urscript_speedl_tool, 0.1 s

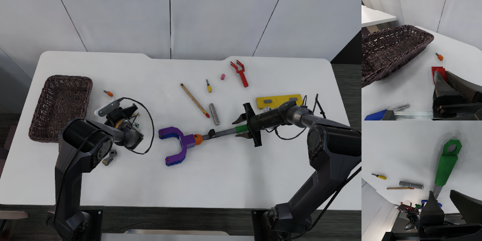R 248 847 347, -55 83 8, 23 25 -94, 43. L -251 838 417, -51 50 70, 78 -7 62, 17. Camera 903, 2 91 41, 100 -3 0

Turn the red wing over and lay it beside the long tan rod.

speedl(in_tool([0.000, 0.000, 0.000, 0.00, 0.00, 0.00]), a=5) # right
rq_move(144) # right
speedl(in_tool([0.030, 0.201, -0.087, -0.70, -0.10, -0.37]), a=5) # left
rq_move(255) # left
